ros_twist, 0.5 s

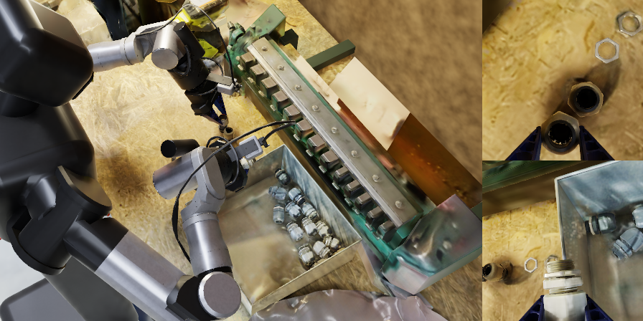R 402 -127 160, 66 23 -71, -3 -94 -34, 29. L 464 84 59, 32 -43 -85, -80 -60 0, 30. Camera 41 -701 1281, 27 45 -85, 85 -53 0

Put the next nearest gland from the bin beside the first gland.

right_twist: {linear: {x: -0.028, y: 0.118, z: -0.014}, angular: {x: 0.07, y: 0.03, z: 0.24}}
right_gripper: {position: 0.008}
left_twist: {linear: {x: 0.001, y: 0.000, z: -0.018}, angular: {x: 0.00, y: 0.00, z: 0.00}}
left_gripper: {position: 0.017}
